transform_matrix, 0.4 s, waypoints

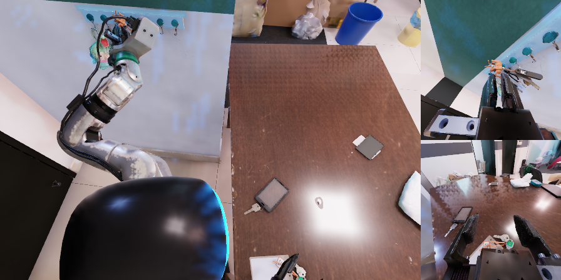R 309 -109 111, 79 59 -14, 58 -80 -15, 71. L -52 538 359, -9 99 7, 60 11 -79, 10. Camera 84 -14 711, 9 46 -89, 98 -19 0
right matrix: 0.206 0.576 0.791 0.309 -0.036 -0.803 0.595 -0.109 0.978 -0.151 -0.145 0.111; gripper: 0.071
left matrix: 0.793 0.603 -0.087 -0.052 0.026 0.110 0.994 0.538 0.608 -0.790 0.072 0.359; gripper: 0.010

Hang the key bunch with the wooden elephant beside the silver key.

right matrix: 0.206 0.576 0.791 0.309 -0.038 -0.803 0.595 -0.109 0.978 -0.153 -0.144 0.111
left matrix: 0.801 0.580 -0.144 -0.074 0.065 0.155 0.986 0.560 0.595 -0.799 0.087 0.370; gripper: 0.003
